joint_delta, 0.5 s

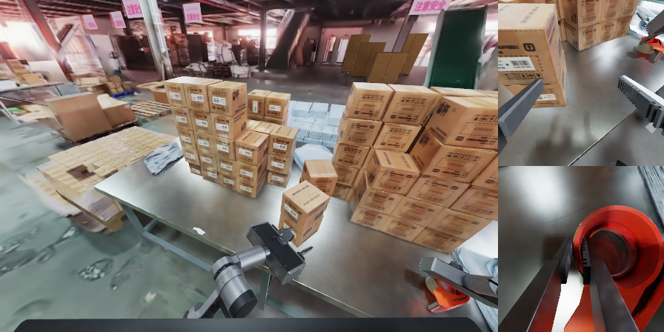R joints 95 -77 -40 -102 10 84 -8, 403 -678 65, 41 -33 -85, -64 -77 -1, 10. L joints -80 -121 154 -99 22 58 3, 459 -171 223, 50 -74 -46, -83 -56 1, 78. Torso joints 651. Base. Head 0 36. Camera 141 -1 754, 81 0 -58, 0 -100 0

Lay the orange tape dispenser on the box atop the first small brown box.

R581518411396488672504490 L500500500500500500500498 B500500500
